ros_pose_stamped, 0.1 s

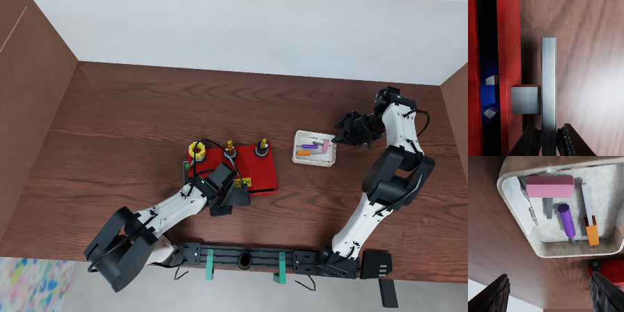R 434 -296 112, 14 47 -87, -96 27 -1, 54. L 174 72 44, 6 -33 -94, -98 -17 0, 8. Camera -15 52 931, 38 1 -92, 7 -100 1
right_pose: {position: {x: 0.4337, y: -0.2964, z: 0.1118}, orientation: {x: -0.585, y: 0.771, z: 0.149, w: 0.204}}
right_gripper: {position: 0.0536}
left_pose: {position: {x: 0.1741, y: 0.0719, z: 0.0443}, orientation: {x: 0.755, y: -0.633, z: 0.131, w: 0.110}}
left_gripper: {position: 0.0084}

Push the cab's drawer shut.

right_pose: {position: {x: 0.4337, y: -0.2964, z: 0.1119}, orientation: {x: -0.585, y: 0.771, z: 0.148, w: 0.205}}
right_gripper: {position: 0.0527}
left_pose: {position: {x: 0.1873, y: 0.0743, z: 0.0453}, orientation: {x: 0.754, y: -0.634, z: 0.133, w: 0.108}}
left_gripper: {position: 0.0000}
